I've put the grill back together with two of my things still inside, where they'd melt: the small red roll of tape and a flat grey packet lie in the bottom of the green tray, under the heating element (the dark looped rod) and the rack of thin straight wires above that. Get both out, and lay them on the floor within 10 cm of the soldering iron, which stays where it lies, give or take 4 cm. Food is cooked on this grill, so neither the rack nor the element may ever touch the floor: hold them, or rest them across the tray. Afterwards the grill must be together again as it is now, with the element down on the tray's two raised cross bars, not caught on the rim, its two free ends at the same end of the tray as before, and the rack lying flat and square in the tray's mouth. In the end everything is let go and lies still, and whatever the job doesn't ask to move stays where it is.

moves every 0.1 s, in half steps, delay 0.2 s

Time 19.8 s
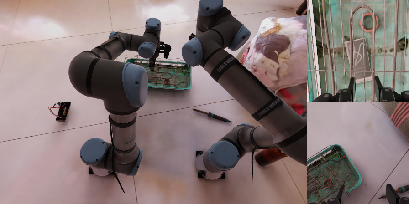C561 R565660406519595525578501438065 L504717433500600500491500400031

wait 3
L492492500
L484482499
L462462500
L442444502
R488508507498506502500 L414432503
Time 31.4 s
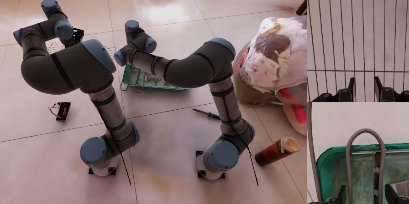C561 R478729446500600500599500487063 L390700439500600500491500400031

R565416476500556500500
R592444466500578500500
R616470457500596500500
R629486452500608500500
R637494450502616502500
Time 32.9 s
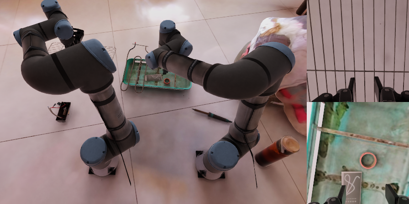C561 R525720428500600500503500400063 L390700439500600500491500400031

R520562493500516500500
R510542495500508500500
R506524498
R504512500
R504508500
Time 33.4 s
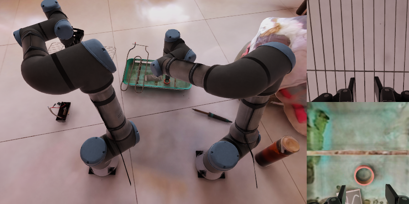C561 R529729426500600500491500400063 L390700439500600500491500400031

R502504500
R502504500
hold
hold
R500520500
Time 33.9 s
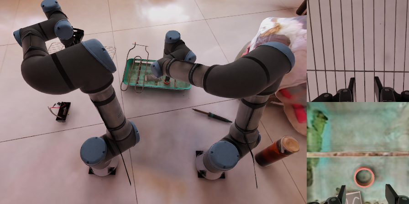C561 R530730426500600500490500400063 L390700439500600500491500400031

R500538500
R500562500
R500580500
R500576500
R500568500
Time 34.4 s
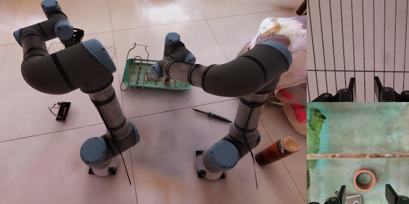C561 R530737426500600500490500400063 L390700439500600500491500400031

R500546500
R500528500
R500514500
R500506500
hold
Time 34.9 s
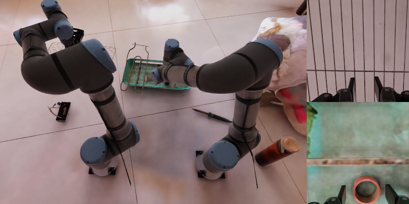C561 R530744426500600500490500400063 L390700439500600500491500400031

hold
hold
hold
R498498500500500500460
R498498500500500500460
R498498500500500500460
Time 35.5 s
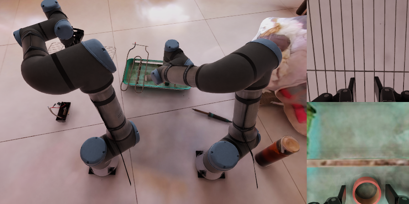C561 R530744426500600500490500400063 L390700439500600500491500400031

hold
R498498502500500500460
R498498500500500500462
R498498500500500500462
R500500500500500500462
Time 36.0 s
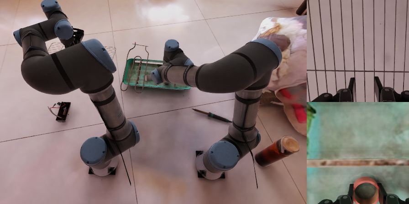C561 R530744426500600500490500400039 L390700439500600500491500400031

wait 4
R500482500
R500466500
R500418500
R500376500
R509356489500494500490
R517348477500488500490
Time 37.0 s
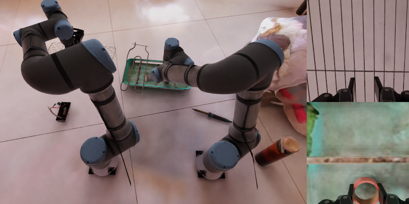C561 R530738426500600500490500400039 L390700439500600500491500400031

R537378450500474500490
R556408426500460500490
R576442397500446500490
R595470374500432500490
R606486359500424500490
